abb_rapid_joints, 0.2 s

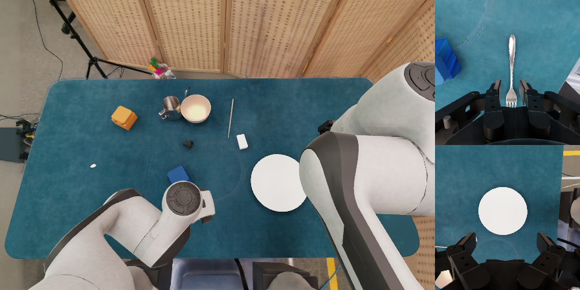R joints -1 -41 0 -152 0 112 45, 335 -256 325, 2 0 -100, -100 1 -2, 85. L joints -2 -15 -41 -174 -8 153 -5, 222 108 71, -4 18 -98, -96 -28 -1, 28. Camera 162 -20 871, 36 1 -93, 3 -100 0
T_ROB_R: MoveAbsJ [-0.7,-41.0,0.0,-152.3,-0.2,112.2,44.6], vmax, fine, tool0;
T_ROB_R: g_MoveTo 85.0;
T_ROB_L: MoveAbsJ [-2.1,-15.2,-40.8,-174.0,-8.0,153.4,-5.0], vmax, fine, tool0;
T_ROB_L: g_MoveTo 28.0;

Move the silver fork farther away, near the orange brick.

T_ROB_L: MoveAbsJ [2.6,-10.5,-43.7,-173.5,-2.8,156.6,-9.3], vmax, fine, tool0;
T_ROB_L: g_MoveTo 28.1;
